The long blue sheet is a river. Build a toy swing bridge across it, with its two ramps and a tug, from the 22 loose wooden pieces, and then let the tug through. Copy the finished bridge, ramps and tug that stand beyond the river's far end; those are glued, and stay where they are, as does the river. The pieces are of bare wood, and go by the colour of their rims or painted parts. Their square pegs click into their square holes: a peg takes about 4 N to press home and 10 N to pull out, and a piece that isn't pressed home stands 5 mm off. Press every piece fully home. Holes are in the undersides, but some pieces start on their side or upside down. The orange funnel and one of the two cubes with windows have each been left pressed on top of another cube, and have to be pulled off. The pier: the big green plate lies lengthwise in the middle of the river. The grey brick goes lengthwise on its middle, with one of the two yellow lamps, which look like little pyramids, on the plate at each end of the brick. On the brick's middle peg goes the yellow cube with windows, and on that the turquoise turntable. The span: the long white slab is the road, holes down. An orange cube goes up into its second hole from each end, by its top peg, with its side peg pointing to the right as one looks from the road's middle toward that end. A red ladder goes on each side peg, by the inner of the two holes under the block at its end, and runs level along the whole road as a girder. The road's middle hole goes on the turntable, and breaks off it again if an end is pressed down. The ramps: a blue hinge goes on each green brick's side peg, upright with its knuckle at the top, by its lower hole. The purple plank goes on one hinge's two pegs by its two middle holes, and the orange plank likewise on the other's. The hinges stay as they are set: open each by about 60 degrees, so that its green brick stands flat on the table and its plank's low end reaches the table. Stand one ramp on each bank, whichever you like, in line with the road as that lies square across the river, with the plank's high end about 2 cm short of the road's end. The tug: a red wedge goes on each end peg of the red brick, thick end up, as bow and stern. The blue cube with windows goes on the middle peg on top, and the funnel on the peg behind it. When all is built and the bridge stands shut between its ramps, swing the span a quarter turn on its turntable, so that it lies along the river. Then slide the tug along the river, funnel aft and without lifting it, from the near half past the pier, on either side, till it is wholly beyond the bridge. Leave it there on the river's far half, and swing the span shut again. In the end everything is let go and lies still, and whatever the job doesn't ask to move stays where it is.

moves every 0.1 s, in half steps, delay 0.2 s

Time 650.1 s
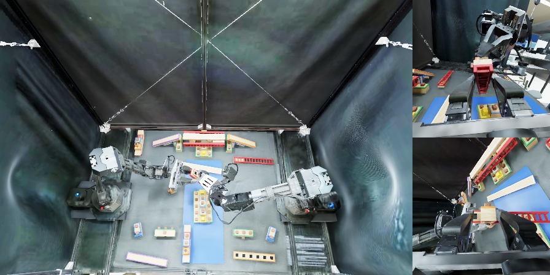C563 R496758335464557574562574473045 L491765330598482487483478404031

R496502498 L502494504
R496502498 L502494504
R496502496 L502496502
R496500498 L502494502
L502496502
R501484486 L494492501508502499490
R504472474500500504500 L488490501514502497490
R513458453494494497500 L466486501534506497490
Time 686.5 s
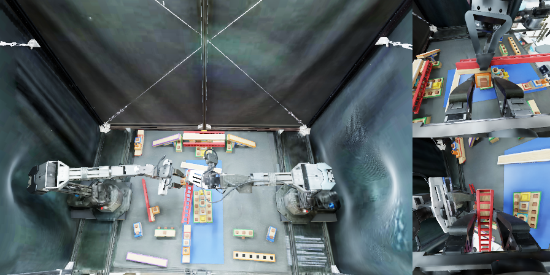C563 R481751323441577525578562492031 L477757322588546491490501401031

L498508500
L498508500
L498508500
L498506498
L498508500
R502498500500500498516 L498508500
R502498500500500500516 L498506500
R502498500500500500513 L498506500
R496514502 L502494500
R496518500 L504494500
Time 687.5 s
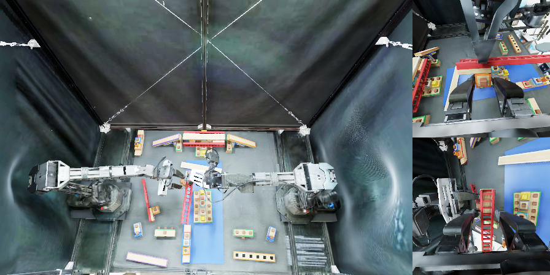C563 R481748323440576525577564492045 L477760322587548491489501401031

R496516502 L504494498
R496514500 L502496498
R498510500 L502492498
R498510500 L502492498
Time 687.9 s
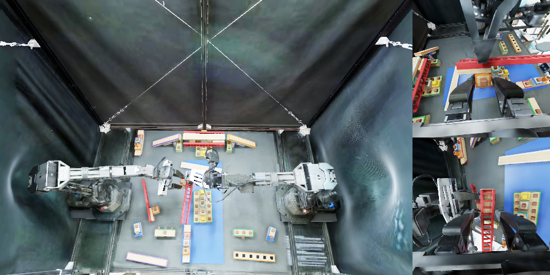C563 R481749323440576525577563492045 L477760322587548491489501401031

L502494498
L502494500
R511490495 L496502496498502502490
R521480490 L491508491495504506490
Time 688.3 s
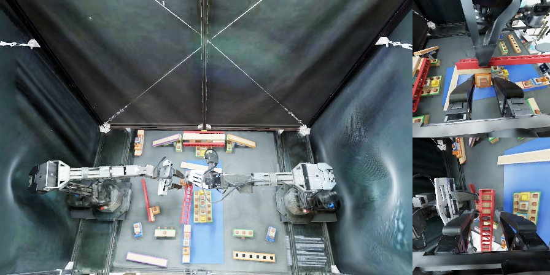C563 R481751323441577525578562492045 L477760322587548491490500401031

R548464480498500496500 L468534481490508519490
R573456477497500494500 L448558475487510533490
R588482478493500487500 L419584482485506549490
R594514481492500483500 L400600491488502559490
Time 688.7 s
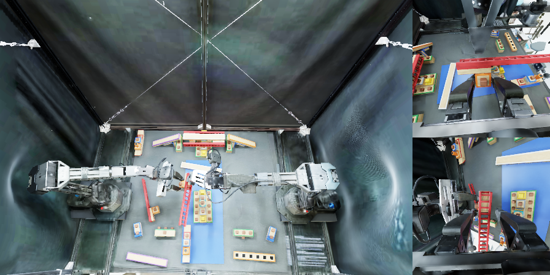C563 R489746321443579524579560491045 L471765317580557483486490401031

R582532486492500481500 L389602507494494564490
R567532488491500485500 L383598521500488564490
R547524490493500487500 L382588537506482561490
R533518495497502492500 L379580545510478561490
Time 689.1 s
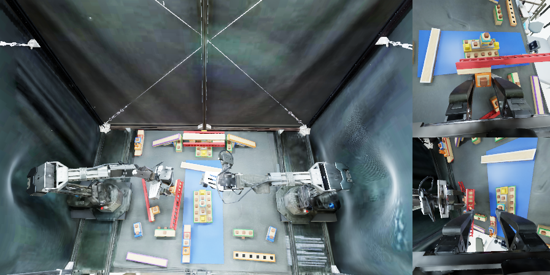C563 R501749318450584520584553489045 L453780317555581482497480402031

R520510498 L382566555515474558490
R512508499 L384556561519470554490
R508506501 L402552559520474542490
R506506501 L419556551519478534490
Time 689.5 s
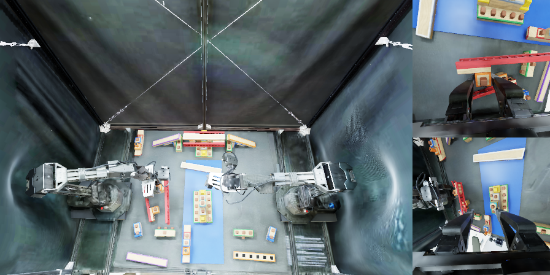C563 R504750318452586519585551488045 L435789326528596496519490402031

R506506501 L447564533512486523490
R506504501 L470568515507494513490
R504504500 L483556506503498506490
L488542503
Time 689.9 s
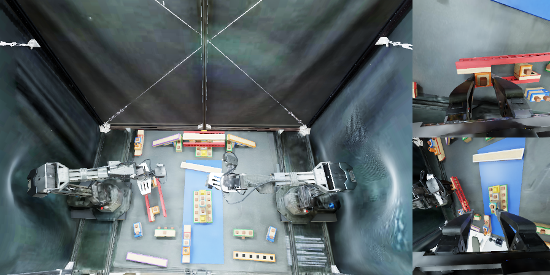C563 R504751318452586519586550488045 L428797330518598504527499404031

L488528501
L488518499
L488512499
L486512499
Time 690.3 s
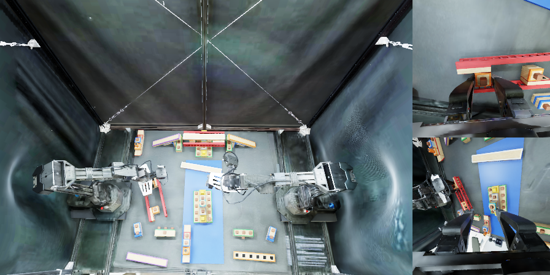C563 R505751318453586519586550488045 L428801331518598505528500404031

L488512499
L488512499
L490508499
L494504499
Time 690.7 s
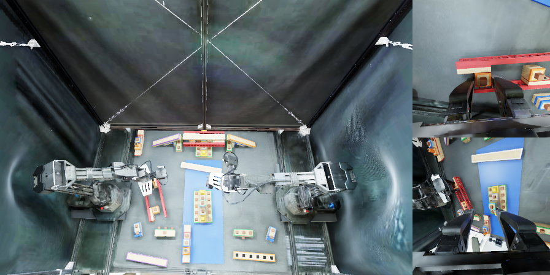C563 R505751318453586519586550488045 L427802331517599505528500404031

L496502500
hold
hold
L496510502500502500490
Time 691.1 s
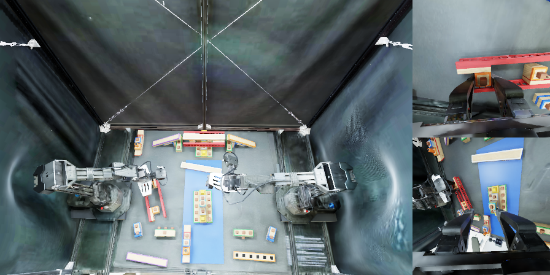C563 R505751318453586519586550488045 L426802331516599505528500404031

L494518501
L498520500
L500520500
L502512498
L500506500
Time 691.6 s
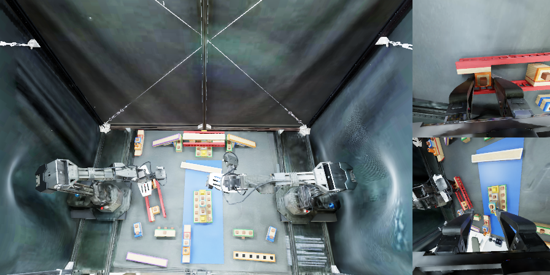C563 R505751318453586519586550488045 L426805331516599505528500404031

hold
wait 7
L500502498500504498523
L502502500500502498523
L500502500500502500519
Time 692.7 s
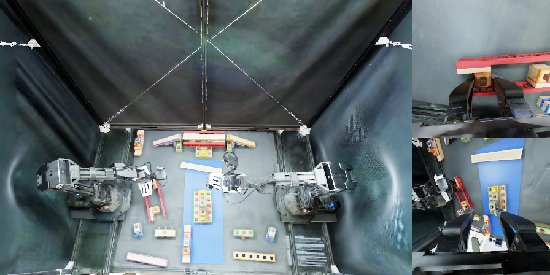C563 R505751318453586519586550488045 L426806331516599505528500404033

L500500500
hold
hold
hold
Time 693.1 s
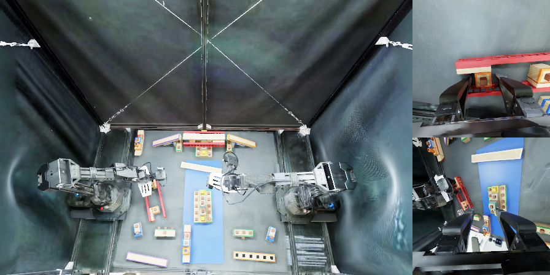C563 R505751318453586519586550488045 L426806331516599505527500404052

L508478503500502496500
L514458505503500492500
L512424505503500492500
L506402503
L539400516502506500500
L576408529502512502500
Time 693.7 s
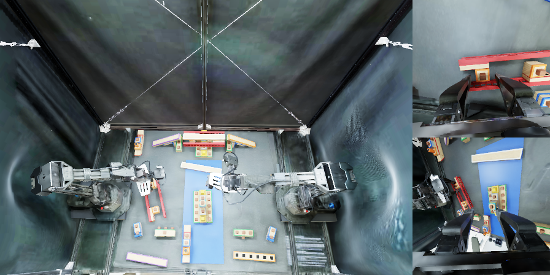C563 R505751318453586519586550488045 L426795331517598505526500403052

L610428543501520506500
L624442548501520508500
L632458551501520508500
L636466551501522506500
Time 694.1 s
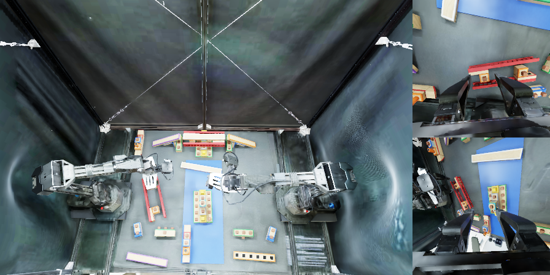C563 R505751318453586519586550488045 L441784337513599503516501401052

L638478549501522506500
L638488551501524508500
L638502551501524508500
L636510549501524508500
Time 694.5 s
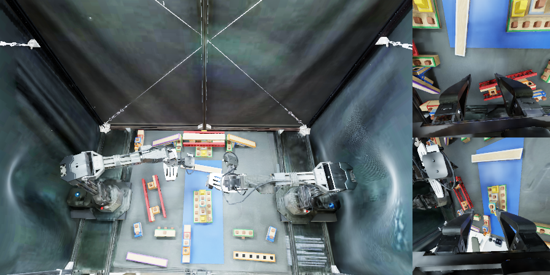C563 R505751318453586519586550488045 L466783347506600501499501400052

L624520544501524506500
L617522539502522502500
L586528526502516500500
L557534513502510498500
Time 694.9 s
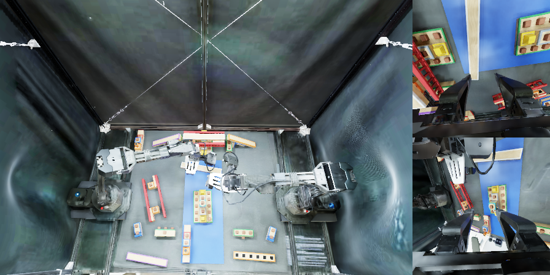C563 R505751318453586519586550488045 L486790355499600499485499401052

L534522505502506496500
L522508500503504494500
L518490500503502492500
L516482498503502492500
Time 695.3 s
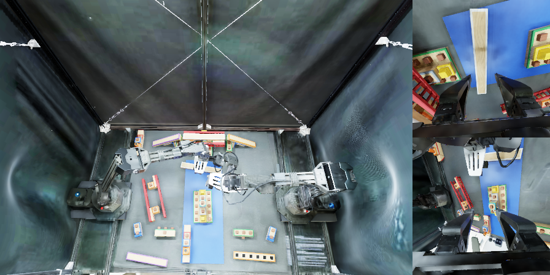C563 R505751318453586519586550488045 L489797356497600499483499402052

L512480497503502494500
L512478497503502494500
L510478497503502494500
L512478497503502494500
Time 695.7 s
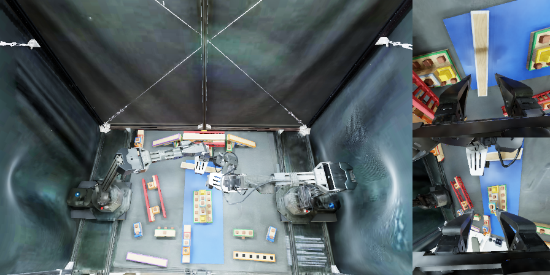C563 R505751318453586519586550488045 L490798356498600500482499402052

L510476497503500494500
L510480499
L508478501
L506484501
L504490500
L502496500
hold
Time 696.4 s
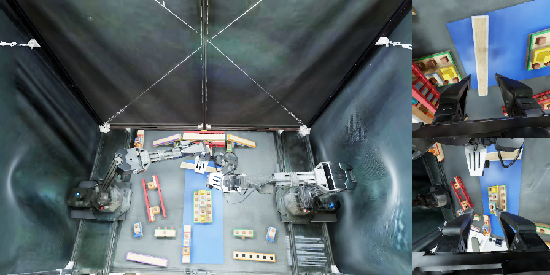C563 R505751318453586519586550488045 L491795356500600500482500402052

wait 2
L500510500
L500522498
L500544498
L496562498498500502500
L492564495
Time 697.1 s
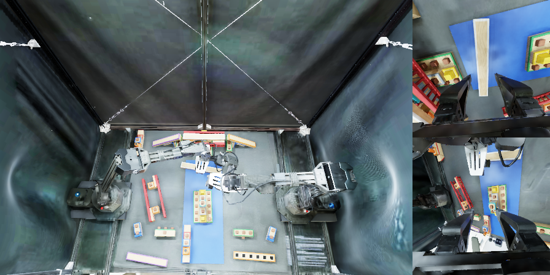C563 R505751318453586519586550488045 L493796357503600501482502402052

L488558495497502506500
L486546495497502506500
L486536495497500506500
L486532495495500508500
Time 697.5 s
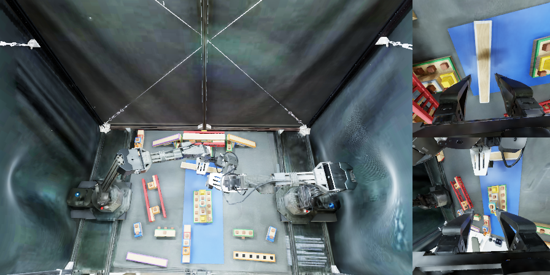C563 R505751318453586519586550488045 L493801357504600502482502402052

L486530495495500508500
L486530495497500508500
L488528495497502506500
L490522499
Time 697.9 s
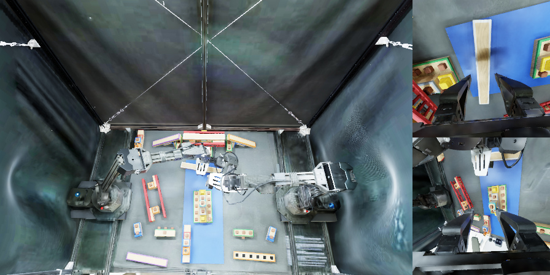C563 R505751318453586519586550488045 L493802356503600501483501402052

L492514499
L496508498
L498504498
hold
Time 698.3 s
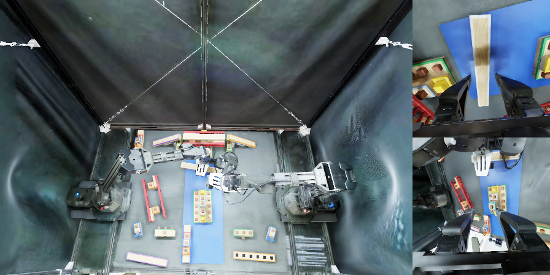C563 R505751318453586519586550488045 L492804356501600500482500402052

hold
hold
L500500500500498500460
L498502500500500500460
L500500500500500500460
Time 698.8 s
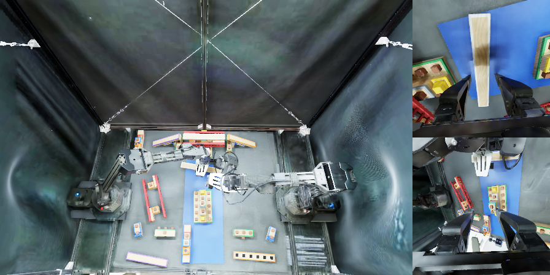C563 R505751318453586519586550488045 L492805356501600500482500402040

L500500500500500500470
L500500500500500500469
L500500500500500500469
L498482498
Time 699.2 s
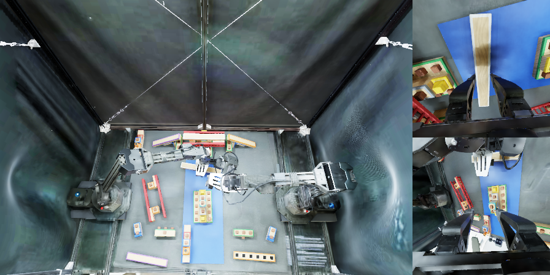C563 R505751318453586519586550488045 L492805356501600500482500402031

L498462500
L484444496500506500490
L478426496500512496490
L461430490501522494490
L445448485500528496490
L426458475502536498490
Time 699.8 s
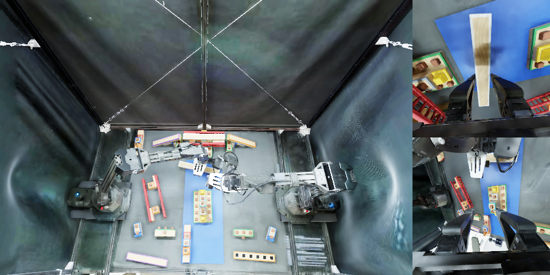C563 R505751318453586519586550488045 L487798354500600499474499403031

L411462463502542498490
L402464449506548497490
L402466434509552495490
L403472424509554495490
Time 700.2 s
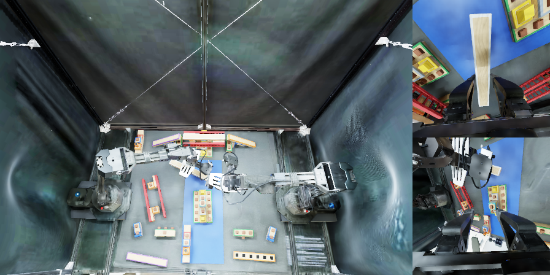C563 R505751318453586519586550488045 L470792347500600500448500415031

L403476420511554495490
L403480420511554495490
L401486418511556495490
L405492425506552499490
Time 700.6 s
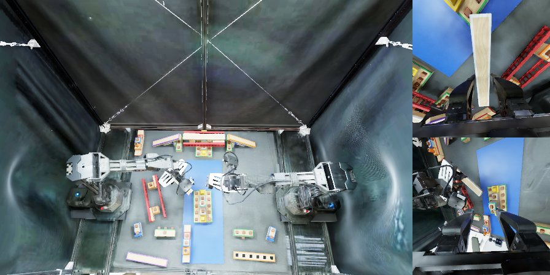C563 R505751318453586519586550488045 L455788335504600504426505434031

L410496431504550502490
L421502444499540506490
L428504453497534510490
L445522465497524512490
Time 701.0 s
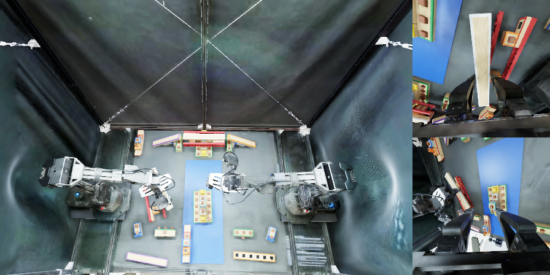C563 R505751318453586519586550488045 L440786322506600505409508460031

L458538472497518512490
L475542484497510508490
L487538491497504506490
L492526497
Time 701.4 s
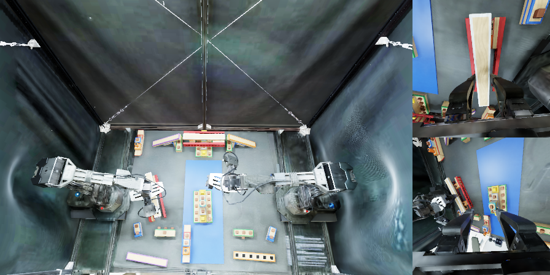C563 R505751318453586519586550488045 L433790317503600502404504471031

L494516499
L496510500
L498508502
L498508502
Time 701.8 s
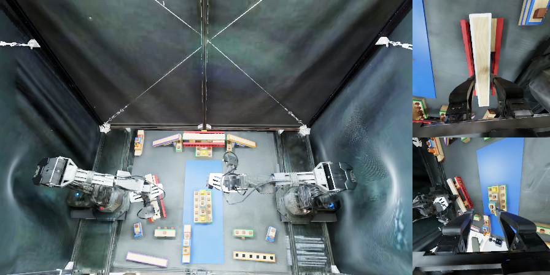C563 R505751318453586519586550488045 L432792317503600502404503471031

L498504502
hold
hold
hold
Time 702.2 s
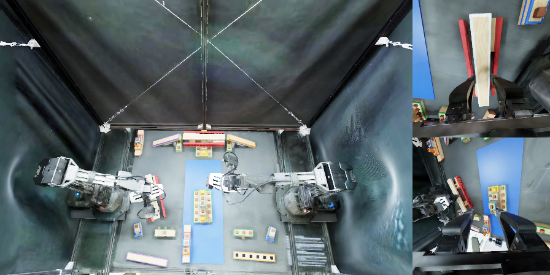C563 R505751318453586519586550488045 L432793317501600502404502472031

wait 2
L502500500500502500490
hold
L502502500
L502504502502502502490
L500506500
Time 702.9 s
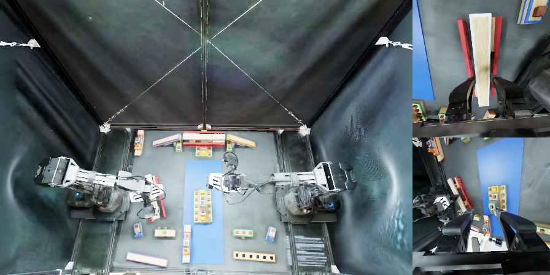C563 R505751318453586519586550488045 L432793317501600502404501472031

L500510500502502504490
L498510500
L498508500500500504490
L496508500
